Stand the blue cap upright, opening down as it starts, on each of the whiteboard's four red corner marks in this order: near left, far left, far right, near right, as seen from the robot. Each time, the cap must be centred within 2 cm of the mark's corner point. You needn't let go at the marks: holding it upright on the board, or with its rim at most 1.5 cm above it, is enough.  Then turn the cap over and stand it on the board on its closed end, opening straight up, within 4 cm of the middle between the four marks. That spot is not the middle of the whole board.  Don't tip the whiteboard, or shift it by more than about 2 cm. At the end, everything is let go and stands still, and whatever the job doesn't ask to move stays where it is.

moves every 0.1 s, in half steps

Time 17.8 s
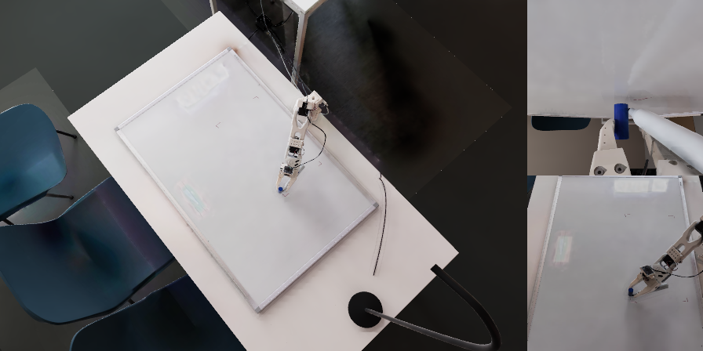C575 R516821320476559423596500471015

R407478593499540502490
R403482601497546503490
R402488605499548502490
R404492606501552502490
R406494606499552502490
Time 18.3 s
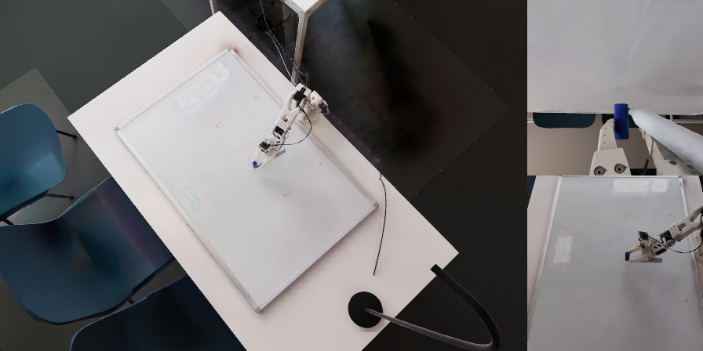C575 R492818345447559439576500435015

R407500608499554502490
R407504610501554502490
R410508611502552501490
R410510611502550501490
R409512609500550500490
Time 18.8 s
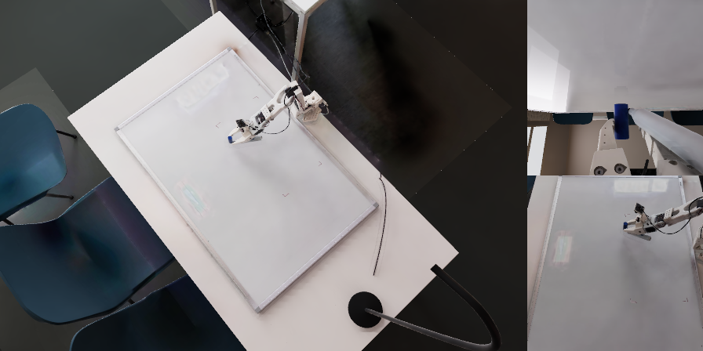C575 R468819371424556467540500408015

R416516603502544499490
R425518599501538498490
R452516569501526498490
R475512544502514499490
R488510524502506499490
